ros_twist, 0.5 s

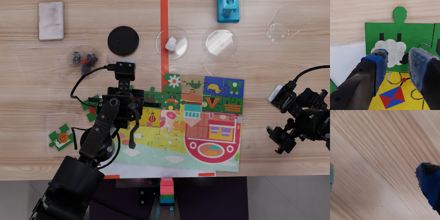R 226 -266 77, 21 23 -95, 76 -64 1, 66. L 287 92 19, 27 -3 -96, -10 -99 0, 16. Camera 160 3 848, 11 0 -99, -2 -100 0

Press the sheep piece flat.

right_twist: {linear: {x: 0.000, y: 0.000, z: 0.000}, angular: {x: 0.00, y: 0.00, z: 0.00}}
right_gripper: {position: 0.066}
left_twist: {linear: {x: -0.009, y: 0.005, z: -0.014}, angular: {x: 0.01, y: 0.04, z: 0.01}}
left_gripper: {position: 0.004}
